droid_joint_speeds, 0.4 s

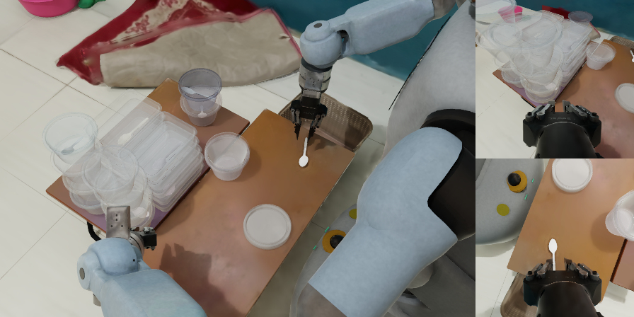R joints -25 39 -35 102 -22 -23 -68, 339 -186 67, -4 13 -99, 94 35 1, 26. L joints 31 -24 21 -85 -38 16 37, 484 289 137, 36 -53 -77, -82 -57 0, 19. Camera 16 616 1143, 32 -49 -81, -83 -56 0

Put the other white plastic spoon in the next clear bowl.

[0.02, 0.01, -0.07, 0.01, -0.09, 0.01, -0.03, 0.75, 0.00, 0.00, 0.00, 0.00, 0.00, 0.00, 0.00, 0.82]
